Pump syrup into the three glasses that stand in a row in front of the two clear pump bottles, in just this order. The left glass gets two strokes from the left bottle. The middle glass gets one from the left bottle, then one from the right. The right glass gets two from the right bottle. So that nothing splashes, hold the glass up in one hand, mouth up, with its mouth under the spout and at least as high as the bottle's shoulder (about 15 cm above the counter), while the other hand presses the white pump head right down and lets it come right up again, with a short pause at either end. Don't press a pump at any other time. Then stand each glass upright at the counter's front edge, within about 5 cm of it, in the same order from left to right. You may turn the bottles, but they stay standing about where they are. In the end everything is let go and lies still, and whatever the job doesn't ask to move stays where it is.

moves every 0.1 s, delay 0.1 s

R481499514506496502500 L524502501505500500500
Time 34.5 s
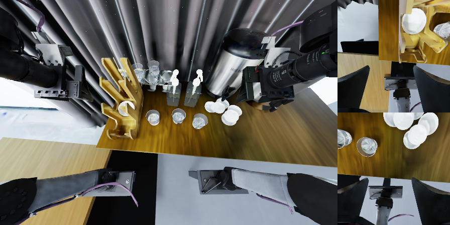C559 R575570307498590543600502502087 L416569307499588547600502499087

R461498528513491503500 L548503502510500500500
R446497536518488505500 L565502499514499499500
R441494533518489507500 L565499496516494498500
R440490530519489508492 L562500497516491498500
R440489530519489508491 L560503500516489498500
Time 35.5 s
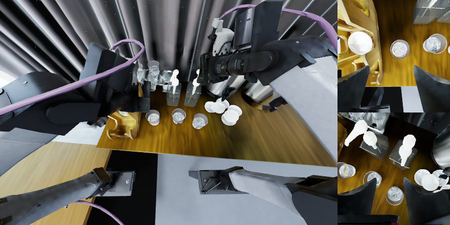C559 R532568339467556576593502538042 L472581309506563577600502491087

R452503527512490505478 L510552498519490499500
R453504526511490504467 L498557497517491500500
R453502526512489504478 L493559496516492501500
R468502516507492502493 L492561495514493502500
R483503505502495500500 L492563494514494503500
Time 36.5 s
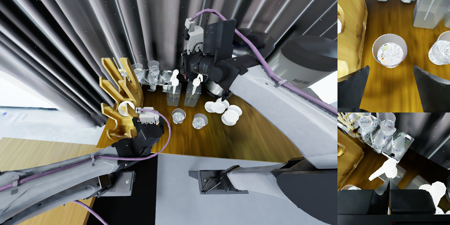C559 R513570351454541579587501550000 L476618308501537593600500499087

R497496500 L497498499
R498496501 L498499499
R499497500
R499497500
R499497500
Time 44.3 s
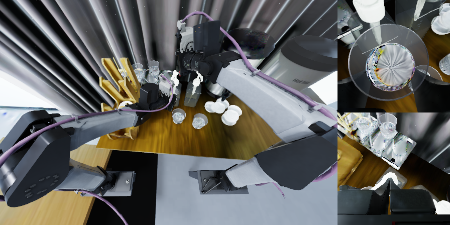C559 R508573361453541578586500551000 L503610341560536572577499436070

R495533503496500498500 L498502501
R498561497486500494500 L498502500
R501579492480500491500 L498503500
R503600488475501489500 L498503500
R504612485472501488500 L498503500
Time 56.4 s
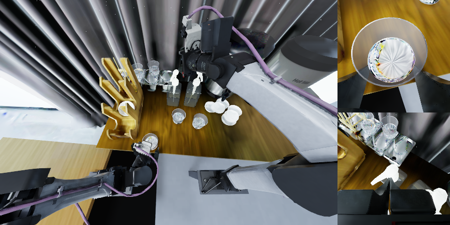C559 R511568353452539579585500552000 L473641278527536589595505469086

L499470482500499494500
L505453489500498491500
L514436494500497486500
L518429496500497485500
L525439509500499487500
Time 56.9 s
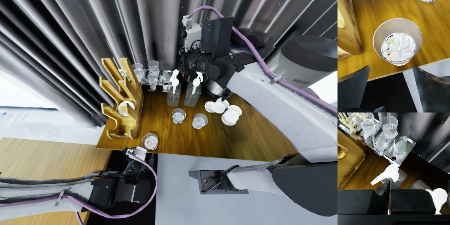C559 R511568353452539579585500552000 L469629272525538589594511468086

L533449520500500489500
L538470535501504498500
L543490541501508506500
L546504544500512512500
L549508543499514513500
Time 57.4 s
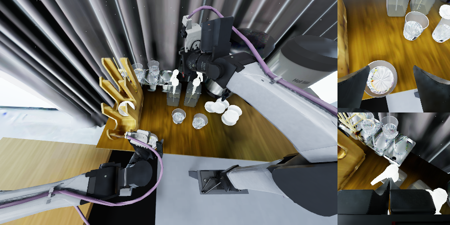C559 R511568353452539579585500552000 L484615288527531591596494474086

L554505544499515509500
L557500545499514505500
L558500546499514503500
L558499547500513502500
L542496530500511500500
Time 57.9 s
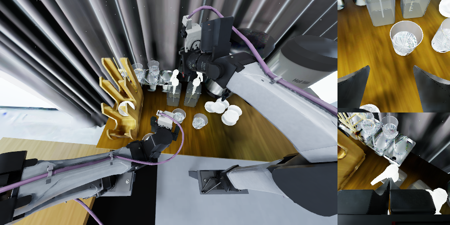C559 R511568353452539579585500552000 L503619308533536587593501464086

L526494514500508500500
L515492504501506499500
L513491504501504498500
L511492504501503498500
L510492504501503498500
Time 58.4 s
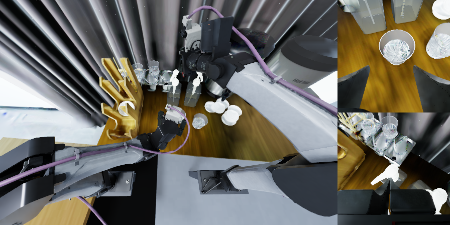C559 R511568353452539579585500552000 L507620310537537585591502460086

L508494504
L504496502
L502499501
hold
hold
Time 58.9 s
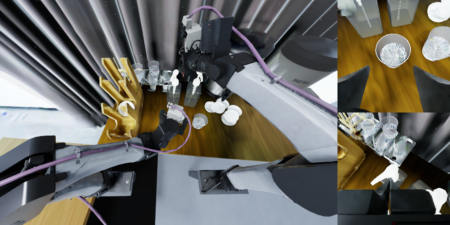C559 R511568353452539579585500552000 L510618311540536585590501457086

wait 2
L501516501
L501533502
L498552499498500503500
L491564496496500506500
L492561500496500506500
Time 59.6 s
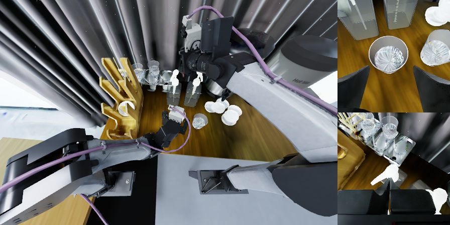C559 R511568353452539579585500552000 L513627314541531586590498457086

L495553506497500505500
L500536514497500505500
L506520520498500504500
L511503522
L509501517
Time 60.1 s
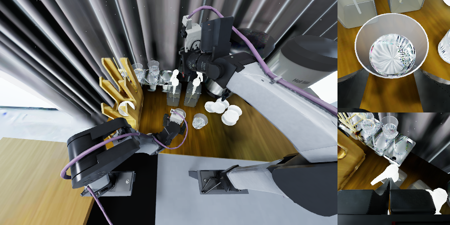C559 R511568353452539579585500552000 L515640321539534586591500459086

L503506507499502502500
L500508500498502503500
L498507497498501502500
L499506497
L498505497
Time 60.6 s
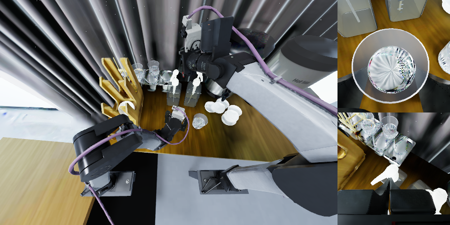C559 R511568353452539579585500552000 L516640324539534585591500458086

L498505498
L498505498
L499504498
L499504498
L499502499
hold
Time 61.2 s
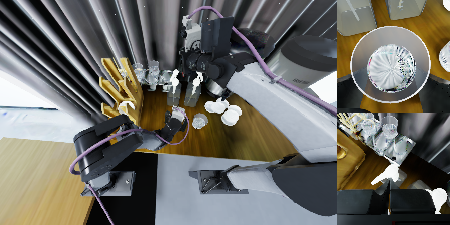C559 R511568353452539579585500552000 L515641323539535585591501458086

hold
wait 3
L499501499500500500466
L499501499500500501466
L499501499500500501481
L499501499500500501482
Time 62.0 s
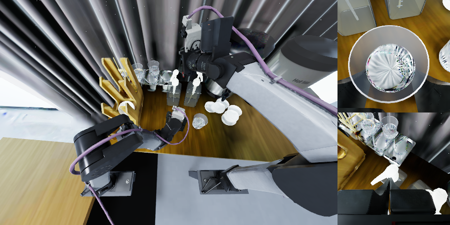C559 R511568353452539579585500552000 L516641323539535585591501458071

L499501499500500501482
hold
L498490500
L498479500
L495463506500503500490
L494448512502506497490
L491432522504509494490
L490420527506512492490
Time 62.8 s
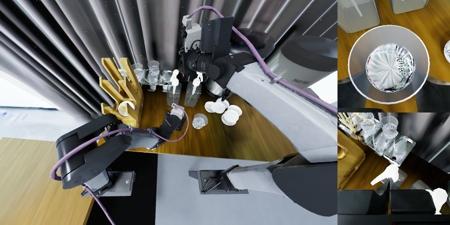C559 R511568353452539579585500552000 L511638323539544581589504455071

L487418528507516492490
L487418528508520492490
L496427530509520491490
L505436530510518491490
L513449520509514492490
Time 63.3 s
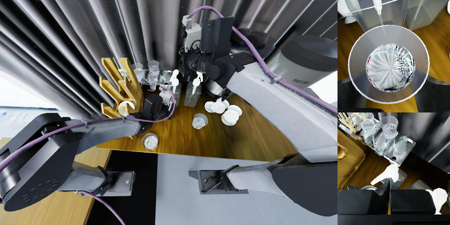C559 R511568353452539579585500552000 L499622334549545574583500445071

L514459509508511494490
L513465505508507495490
L511466506508505495490
L509465508508503494490
L509465509508502494490
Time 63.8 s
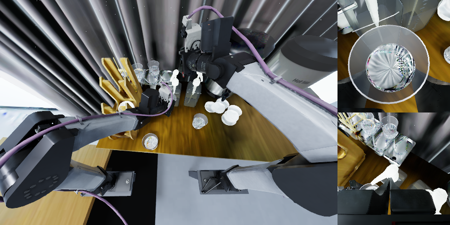C559 R511568353452539579585500552000 L501618336557544570578499437071

L507468508507501495490
L504473506506501496490
L501481504504500497490
L500491502
hold
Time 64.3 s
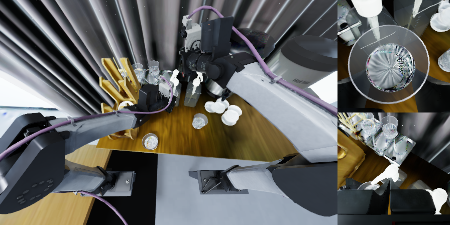C559 R511568353452539579585500552000 L503610338560536571577500436071

hold
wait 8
R496503509 L500502503
R491505518 L501502507
R488508525 L502502510
R487509526 L503503513
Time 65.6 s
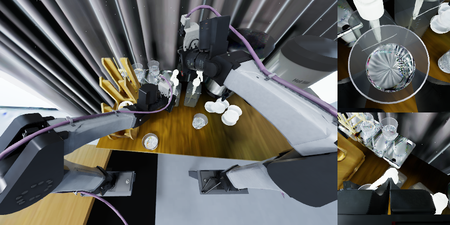C559 R509570357452540578585500552000 L502608339560535572577500436071

R491512519 L503508509
R495515511 L502514504497501502490
R499537503495501498500 L502515500497501502490
R502565496486501494500 L502514500497501502490
R504586491479501491500 L502514500497501502490
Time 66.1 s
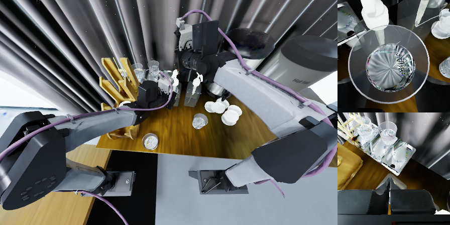C559 R507574363452538579585500552000 L503607341560533573577500437071

R506601487475502489500 L502514500497501502490
R508614484472502487500 L502512500498501502490
R510626480469502486500 L501506500
R511628477467502485500
R513626473467502485500
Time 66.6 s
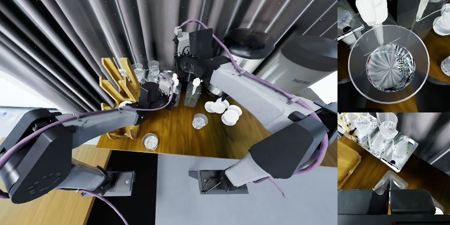C559 R507580363453543577585501552000 L503611341559536572577500436071

R515625470467502485500
R517634466464502484500
R519643461461502482500
R521649456459502481500
R524659450456502480500
R526670445453502478500
R527672443452502478500
R528675442451503477500
R528674442451503477500
R528674442452503478500
R521643456461502482500
R515613469470502486500
R510582478479502490500
R506550487487501494500
R503524492494501497500
R501496496501501500500
R501476496504501501500
R501459496505501502500
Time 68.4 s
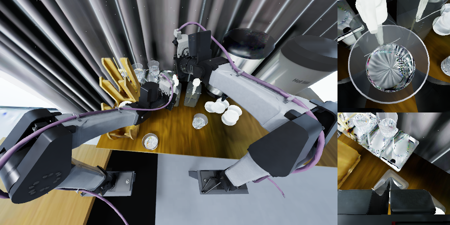C559 R506578364453542578585501552000 L503610342560536572577500436071

R501469495503501501500
R501482495
R501492495
R501490496
R501490496
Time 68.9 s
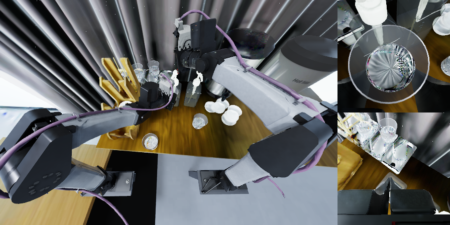C559 R507573363452541578585500552000 L503610342560536572577500436071

R501490496
R501490496
R500490496
R500491497
R500494498
R500498499
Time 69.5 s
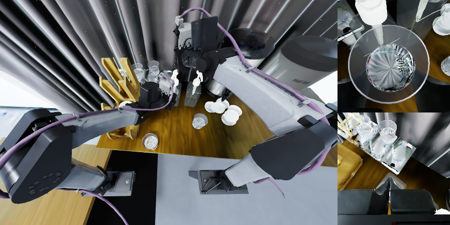C559 R507571362453539579586500551000 L503610342560536572577500436071

hold
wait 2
R518500496500492500500 L501500488
R537499493500485500500 L501500477
R552499489500478500500 L518500478499496500490
R557505487500474499500 L536499480500494500490
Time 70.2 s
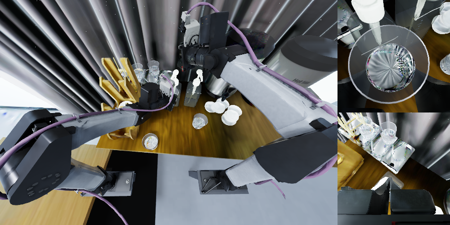C559 R517566362447538576582501557000 L505611338560537571576501435071

R549511484499469499500 L550496488500490499490
R543512483500467499500 L554496498500487498490
R543503486503466501500 L552501501500484499490
R544499492506466502500 L549503500500483499490
R526504499507473502500 L538501506500484499490
